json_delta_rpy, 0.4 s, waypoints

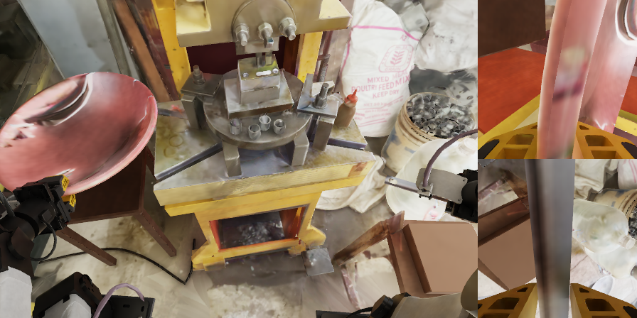R 269 -472 784, 39 -15 -91, 86 -30 41, 21. L 216 360 860, 84 11 -53, 51 14 85, 14. Camera -34 -43 1351, 56 8 -82, 7 -100 -4

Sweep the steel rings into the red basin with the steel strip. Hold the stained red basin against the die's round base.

{"right": {"position": {"x": 18.9, "y": 48.5, "z": 46.9}, "rotation": {"roll": -3.1, "pitch": -7.2, "yaw": 7.1}, "grip": 0.00}, "left": {"position": {"x": -30.5, "y": -27.4, "z": 55.5}, "rotation": {"roll": 2.9, "pitch": -0.6, "yaw": 4.8}, "grip": 0.00}}
